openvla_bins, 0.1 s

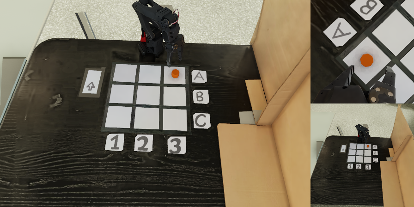R 83 -167 839, 24 71 66, -72 59 -37, 51. Camera 703, 3 -52 -85

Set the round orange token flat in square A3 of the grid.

done
